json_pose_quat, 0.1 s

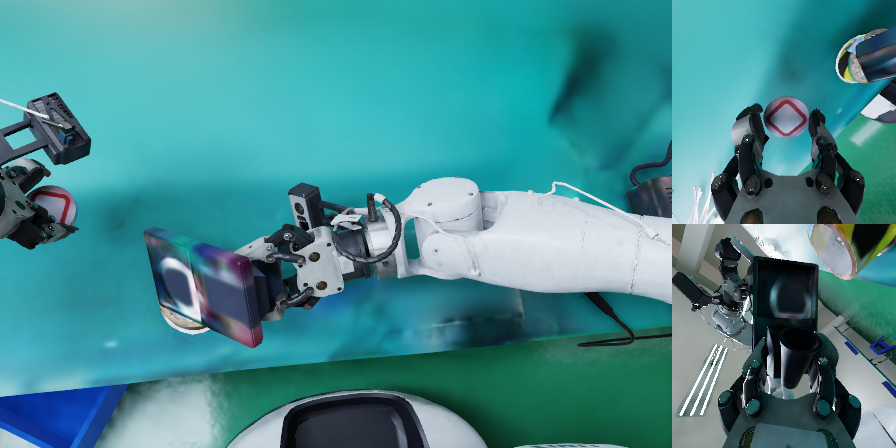R 318 184 155, -12 98 -16, -71 -19 -68, 56. L 429 401 133, 20 -28 -94, -84 -54 -2, 59. Camera 181 174 867, 26 -14 -95, -11 -99 11
{"right": {"position": [0.318, 0.184, 0.155], "rotation": [0.580, -0.716, 0.257, 0.292], "gripper": 0.056}, "left": {"position": [0.429, 0.401, 0.133], "rotation": [0.077, 0.863, -0.475, 0.156], "gripper": 0.059}}

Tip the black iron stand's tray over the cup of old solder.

{"right": {"position": [0.317, 0.176, 0.141], "rotation": [0.609, -0.680, 0.270, 0.306], "gripper": 0.016}, "left": {"gripper": 0.049}}
